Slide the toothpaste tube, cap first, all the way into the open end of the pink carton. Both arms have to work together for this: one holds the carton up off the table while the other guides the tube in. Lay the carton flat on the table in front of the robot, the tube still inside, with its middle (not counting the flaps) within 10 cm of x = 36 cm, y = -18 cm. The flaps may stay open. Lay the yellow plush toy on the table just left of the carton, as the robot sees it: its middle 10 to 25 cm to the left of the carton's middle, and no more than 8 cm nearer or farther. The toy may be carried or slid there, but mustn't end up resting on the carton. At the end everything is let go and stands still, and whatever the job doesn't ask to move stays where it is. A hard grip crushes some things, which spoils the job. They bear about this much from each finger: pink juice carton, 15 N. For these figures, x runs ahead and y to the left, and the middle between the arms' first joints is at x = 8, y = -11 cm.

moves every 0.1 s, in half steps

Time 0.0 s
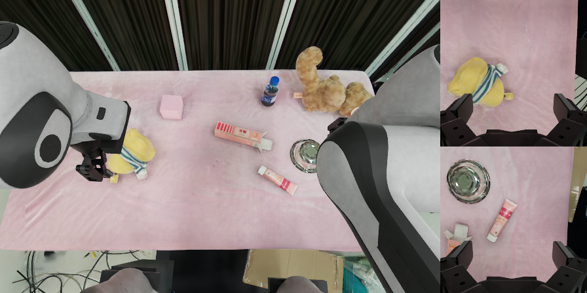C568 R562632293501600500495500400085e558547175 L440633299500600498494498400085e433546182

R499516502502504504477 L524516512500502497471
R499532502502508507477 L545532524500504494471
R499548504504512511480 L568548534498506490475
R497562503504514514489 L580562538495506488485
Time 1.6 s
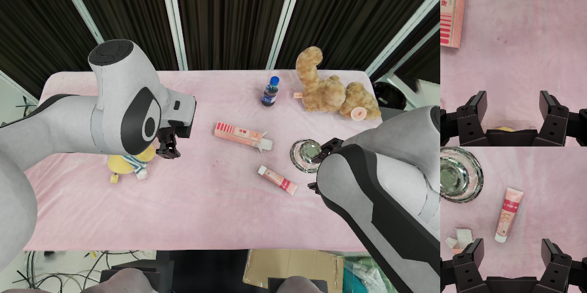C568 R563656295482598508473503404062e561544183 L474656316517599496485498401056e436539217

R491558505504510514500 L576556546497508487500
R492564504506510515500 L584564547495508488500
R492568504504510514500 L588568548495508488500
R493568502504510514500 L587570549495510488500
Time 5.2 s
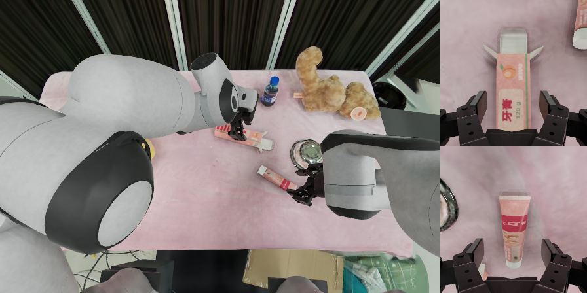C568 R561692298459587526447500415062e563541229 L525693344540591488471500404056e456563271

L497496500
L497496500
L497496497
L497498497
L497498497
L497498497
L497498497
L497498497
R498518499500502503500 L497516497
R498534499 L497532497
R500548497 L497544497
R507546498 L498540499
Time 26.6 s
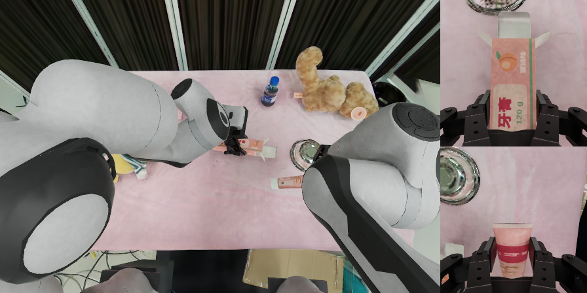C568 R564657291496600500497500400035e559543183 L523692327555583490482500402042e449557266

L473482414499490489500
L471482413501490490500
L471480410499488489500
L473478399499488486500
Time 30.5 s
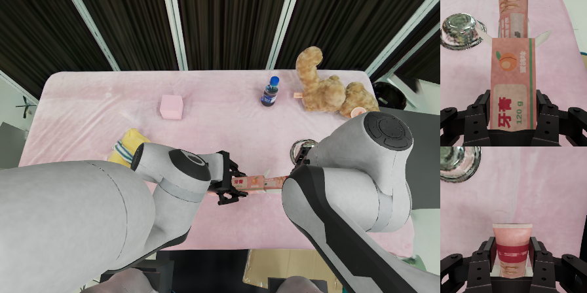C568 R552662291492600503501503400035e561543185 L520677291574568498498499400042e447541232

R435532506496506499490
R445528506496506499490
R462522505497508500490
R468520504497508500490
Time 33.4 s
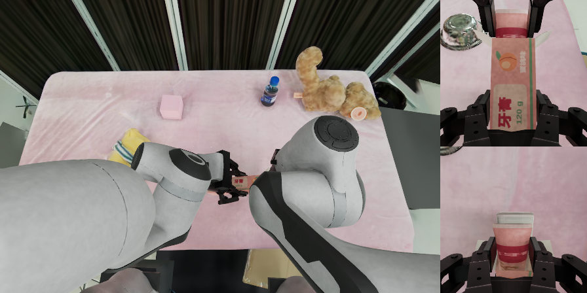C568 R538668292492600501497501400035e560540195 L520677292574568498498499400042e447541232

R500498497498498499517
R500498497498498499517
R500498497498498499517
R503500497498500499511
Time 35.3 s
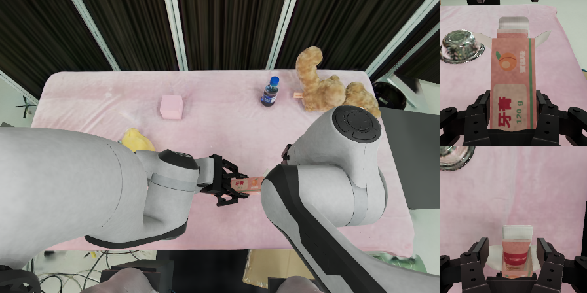C568 R544661292494600500496500400052e560542188 L521680291585553496496500400042e444544244

R552506497504496524500 L513516506497498461500
R559528495501496533500 L514510509497496469500
R562544492500498537500 L512506510498496477500
R558550494501498540500 L509500511499496486500
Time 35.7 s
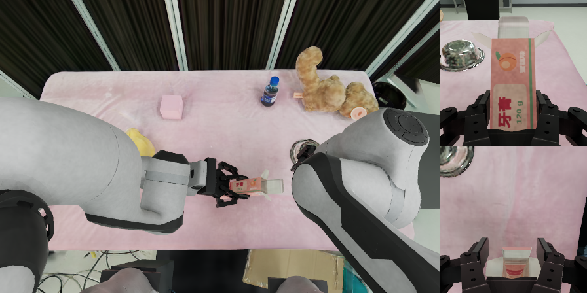C568 R554662291481598500497500400052e564542187 L522682291590543496496500400042e441547253

R555554499503498539500 L509494508499496489500
R557556503503498539500 L505504507499496507500
R559558505503500537500 L500514506499496523500
R560556509503500537500 L497528503499498538500
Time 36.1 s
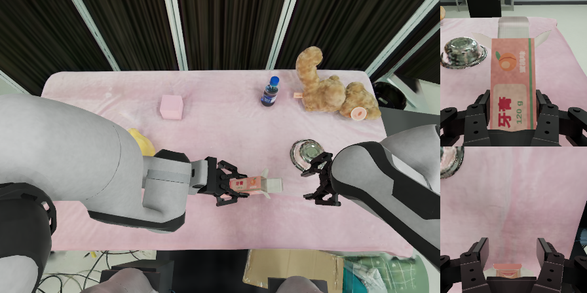C568 R562667289462592501497500400052e568541193 L522684292588547497497500400042e442548254

R562554513503500534500 L498532499499498548500
R544542513501498524500 L501528496499498551500
R527532515500498513500 L500524494499498554500
R510522513498496506500 L495524496499496554500
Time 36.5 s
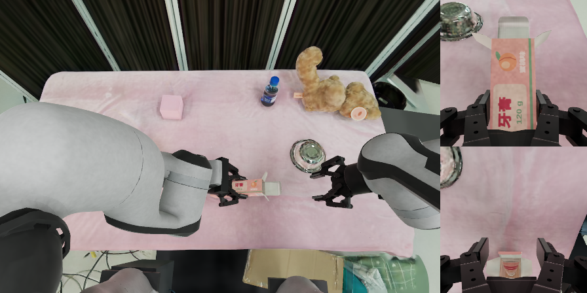C568 R569672289451587502496500400052e571540201 L522690292574567497497499400042e446547252

R500516513 L493524499499498554500
R497512510 L492526501502498554500
R499512510 L492528504502496554500
R500510506 L496534502502496541500
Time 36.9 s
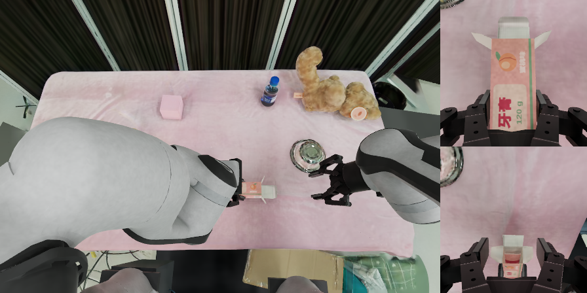C568 R569672290451587501497500400052e571540204 L520694291556582497496499400042e451547250

R502508504 L500536503500496528500
R503506503 L500538503499496517500
L499536507500496513500
L498532509499496510500
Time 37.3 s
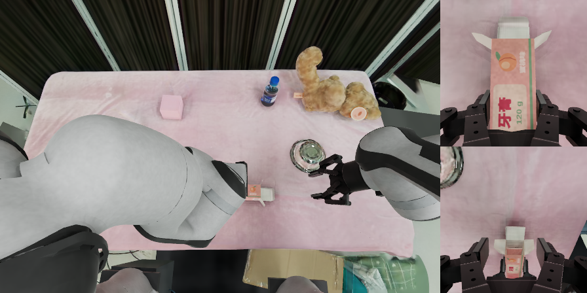C568 R569674290450587500498499400052e571539207 L519699291547588497496498400042e453550254

L501528508499496510500
L502524510502496510500
L502522510502496510500
L504518508501496508500
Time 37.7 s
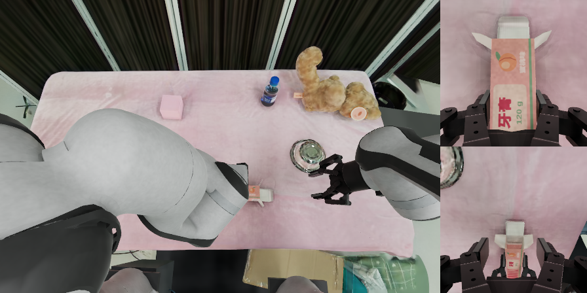C568 R569674290450587500498499400052e571539207 L519702291544590497497498400042e455552258

L504512508502496507500
L501506508502496504500
L499502510502496504500
L499502510
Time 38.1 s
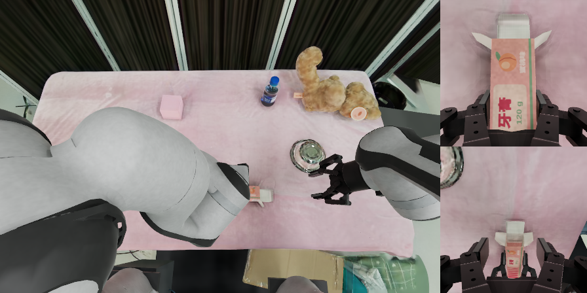C568 R569674290450587500498499400052e571539207 L519703291543590497497498400042e455553259

L501502508
L502502507
L502502504
hold
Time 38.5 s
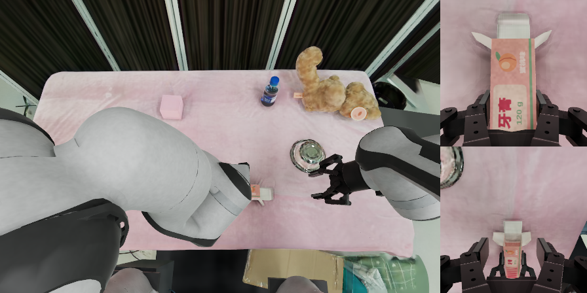C568 R569674291450587500498499400052e571539207 L520703292542591498498499400042e456554259

hold
hold
hold
hold
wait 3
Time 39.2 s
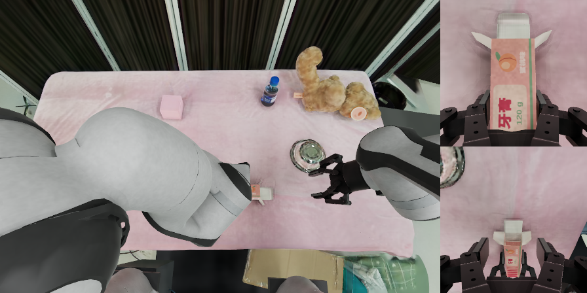C568 R569673291450587501498500400052e571539207 L520703292542591498498499400042e456554259

L497500500500500500540
L497500500500500500540
L497454500500500500540
L500406500500500500530
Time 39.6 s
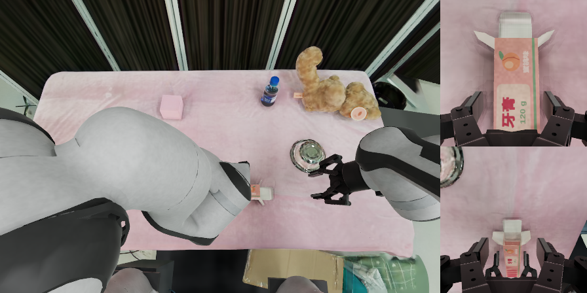C568 R569673290450587501498500400052e571540207 L520702293541591498499498400069e455553257

L476380506497488500521
L447366508495476503512
L413390511492464506500
L394420511489458507500
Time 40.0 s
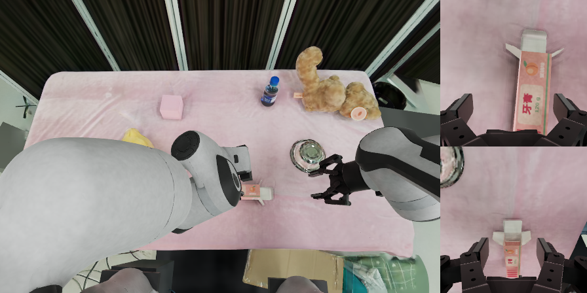C568 R569673290450587501498500400052e571540206 L516688299540591502511497401085e451545243

L413452498491468505500
L413468501488466505500
L414474506488462505500
L431478505489470504500
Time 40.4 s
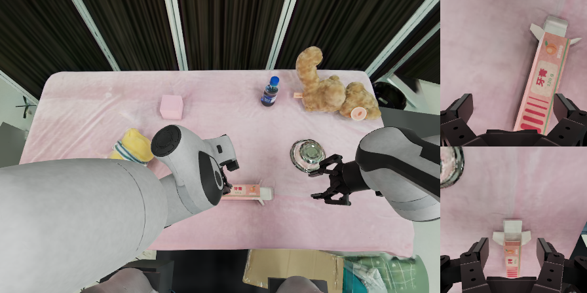C568 R569673291450587501498500400052e571540206 L505684303537593507530495405085e448542235

L424476510487466503500
L419474513486462504500
L434476504487470503500
L427476509487466503500
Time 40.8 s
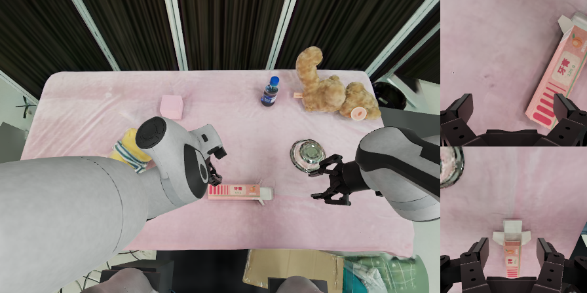C568 R569673291450587501498500400052e571540206 L496682308533594509547492412085e446541233

L421474510486462504500
L435478503489470504500
L427476506489468504500
L421476510488462505500
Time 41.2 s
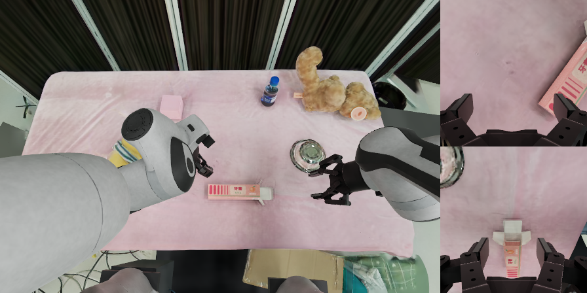C568 R569673291450587501498500400052e571540206 L487680313530595511561490422085e444540231

L432478503489470504500
L424480507486464504500
L419482510486460504500
L436486501487468503500
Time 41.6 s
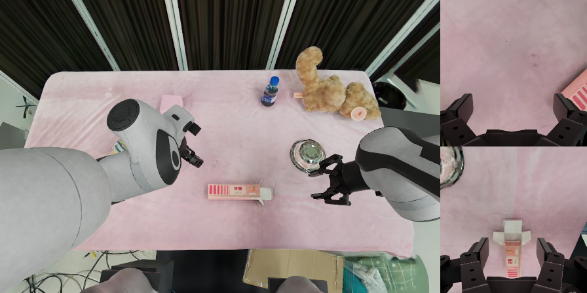C568 R569673291450587501498500400052e571540206 L477678318525596513575489435085e442540230

L432488506486466504500
L430490509486462504500
L421492517485454506500
L414492522483450504500
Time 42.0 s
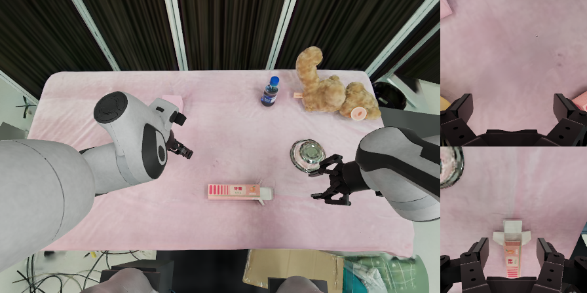C568 R569673290450587501497500400052e571540206 L467678322520597514587489452085e441540231

L414494525482448506500
L416498526482448506500
L420502527481448505500
L422504528482446503500
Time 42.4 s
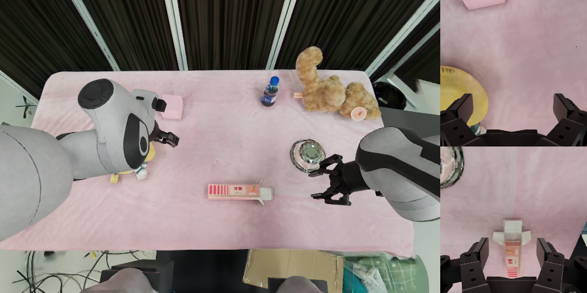C568 R569673290450587501497500400052e571540206 L454677328513598513597491477085e438540233

L422506528481446505500
L422506528481446505500
L420504530481448505500
L420504530481448505500
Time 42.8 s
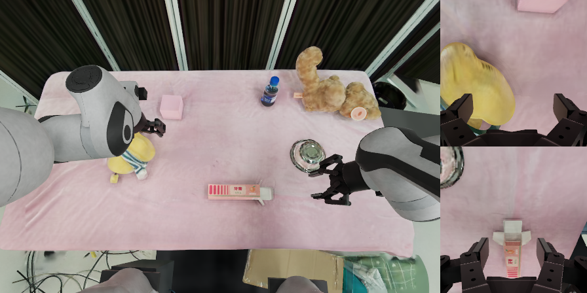C568 R569673290450587501497500400052e571540206 L442677333507599510600493505085e435541238

L423504529482450503500
L433504524483454504500
L444504521485462503500
L464502509487474503500
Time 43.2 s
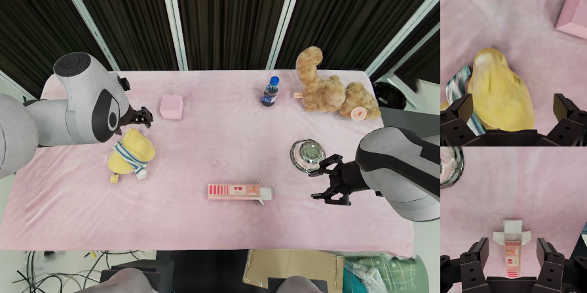C568 R569673291450587501498500400052e571540206 L432678339503600507596496526085e432543243

L472500505489480501500
L475498502489482501500
L474498499489482501500
L474496499489484501500
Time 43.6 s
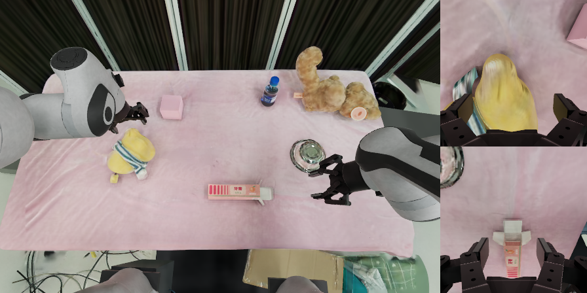C568 R569673291450587501498500400052e571540206 L429678341502600505594497535085e430544246

L476496498489486501500
L478496498489488501500
L478496498490488502500
L478496498490488502500
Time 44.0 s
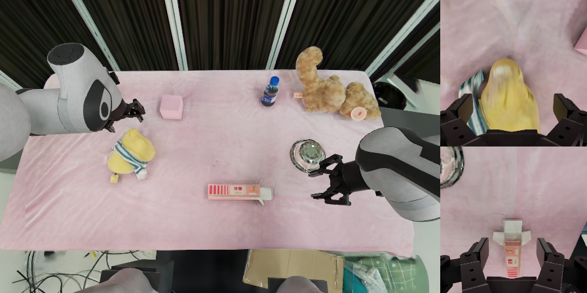C568 R569673291450587501498500400052e571540206 L426678342501600503591498541085e429545247

L484496494492492501500
L491496492492494501500
L495496488492496501500
L497496487493498499500
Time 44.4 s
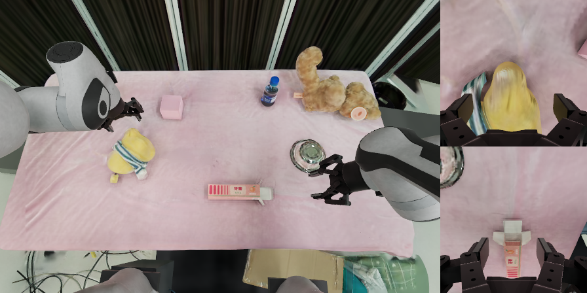C568 R569673291450587501498500400052e571540206 L424679343500600503590499543085e429545248

L497494487493498499500
L497494487493498499500
L498494490493498499500
L499494492
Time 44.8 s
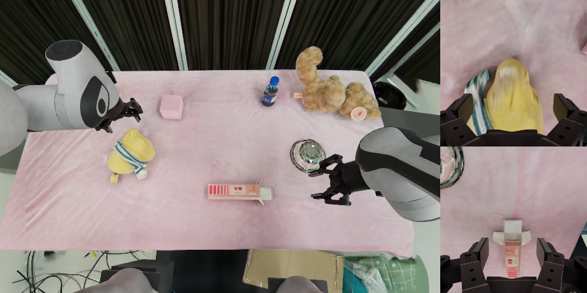C568 R569673290450587501498500400052e571540206 L424679342500600500590500544085e429545248

L501494496
L504496498
L504498498
L504498498
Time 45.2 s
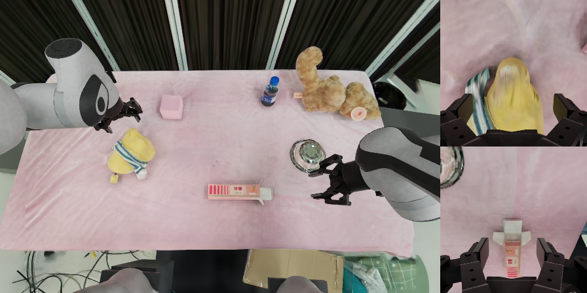C568 R569673290450587501498500400052e571540206 L424678342500600499590500544085e428545248

hold
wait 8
L498528499
L497556497
L496576499
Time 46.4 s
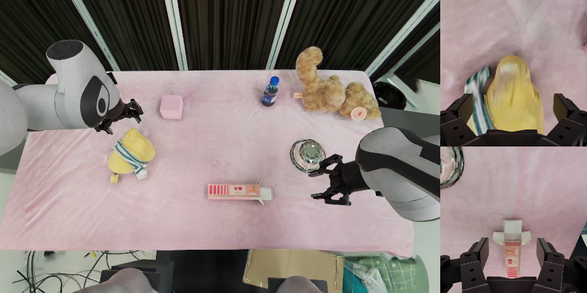C568 R569673290450587501498500400052e571540206 L424680341501600498590500544085e428545249

L495574506
L494574510
L491568514
L493560515506502502500
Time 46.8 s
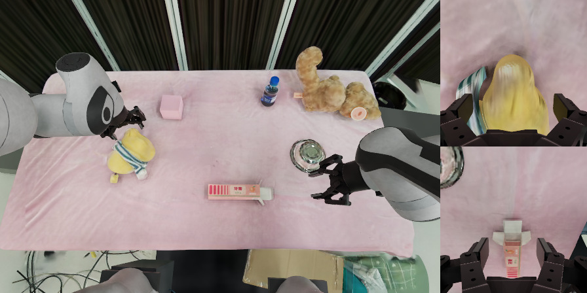C568 R569673290450587501498500400052e571540206 L424688340501600497590500545085e426548254

L493554515506502502500
L496548515506502502500
L496544515506502502500
L497540513
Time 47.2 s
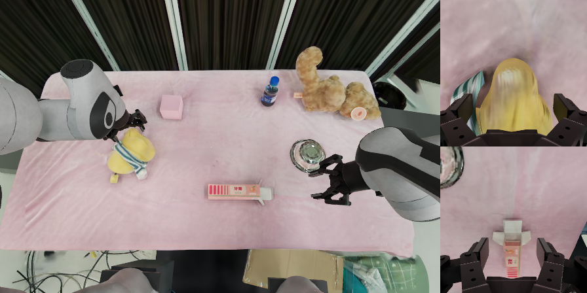C568 R569673290450587501498500400052e571540206 L424693340502600498590500545085e425550257

L497540513
L497538513
L498536514
L500530513
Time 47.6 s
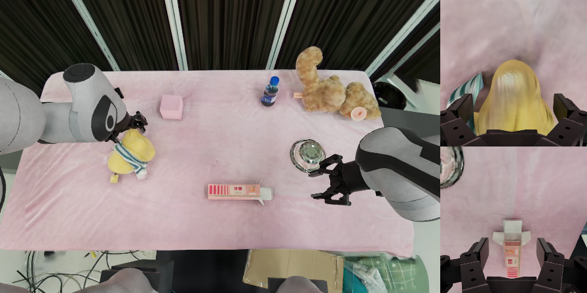C568 R569673290450587501498500400052e571540206 L424696340502600498590499545085e424551259

L498524514
L498520514
L498518514
L498518514
